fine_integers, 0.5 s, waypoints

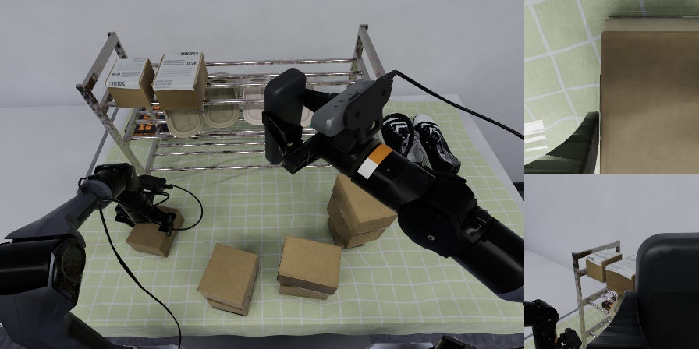R 297 -19 484, 73 69 1, 69 -73 0, 62. L 316 326 57, -6 1 -100, -24 -97 1, 99. Camera -5 7 749, 58 3 -82, 0 -100 -3
29743,-1891,48421,-17700,-7033,-17806,6203,31614,32605,5745,31165,-3784,-990,9880

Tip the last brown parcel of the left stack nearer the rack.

29745,-1888,48420,-17703,-7023,-17801,2066,30824,32771,4155,31237,-3803,-2296,9958
